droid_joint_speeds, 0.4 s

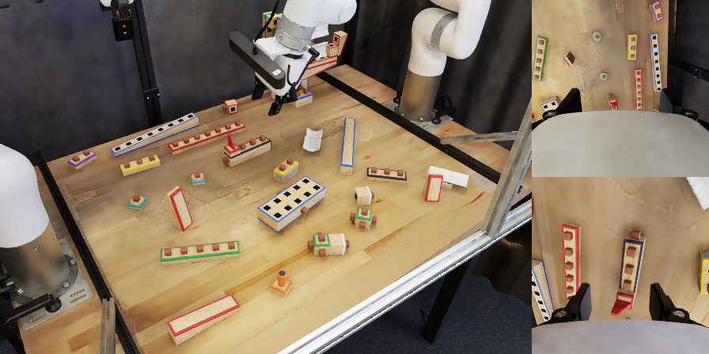R joints -2 -1 -4 48 -21 35 1, 97 -52 146, 23 23 -95, -96 -10 -26, 57. L joints 26 -38 -11 65 4 97 26, 88 272 417, 21 -2 -98, 97 -13 21, 89. Camera -679 499 700, 63 -45 -64, -58 -82 0

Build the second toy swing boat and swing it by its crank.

[-0.16, 1.11, 0.02, 1.57, 0.84, 1.04, -0.47, 0.35, 0.07, 0.33, 0.65, 0.43, -0.05, 0.32, 0.60, 0.00]
